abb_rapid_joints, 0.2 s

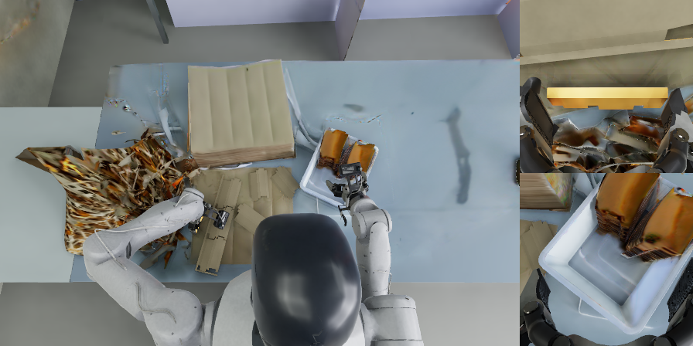R joints -88 -78 92 -126 -76 -4 64, 457 -237 212, 80 15 -59, 19 -98 1, 121. L joints 19 -35 13 -93 70 -47 -33, 346 312 14, 1 3 -100, -94 33 0, 107. Camera 72 52 1338, 34 1 -94, 0 -100 -1
T_ROB_R: MoveAbsJ [-88.5,-78.2,92.1,-125.8,-75.6,-4.2,63.8], vmax, fine, tool0;
T_ROB_R: g_MoveTo 120.6;
T_ROB_L: MoveAbsJ [18.5,-35.2,13.3,-92.7,69.9,-47.5,-33.4], vmax, fine, tool0;
T_ROB_L: g_MoveTo 107.0;

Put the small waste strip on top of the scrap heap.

T_ROB_L: MoveAbsJ [12.1,-33.4,17.5,-96.5,65.9,-47.4,-34.9], vmax, fine, tool0;
T_ROB_L: g_MoveTo 104.0;
